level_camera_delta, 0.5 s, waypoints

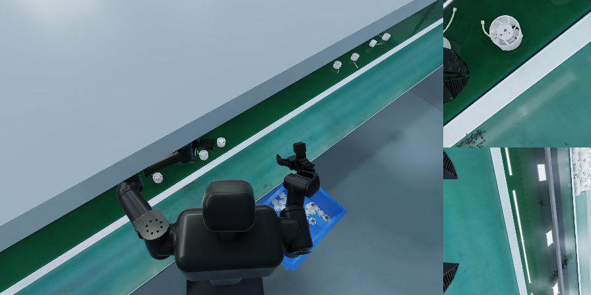R 349 1160 683, -24 57 79, 95 -4 32, 94. L -148 1229 673, 0 100 0, -5 0 -100, 2. Camera 1308, 1 85 52, 100 -1 0

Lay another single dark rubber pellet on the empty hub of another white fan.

R500500500500500500501 L440503533500490500498
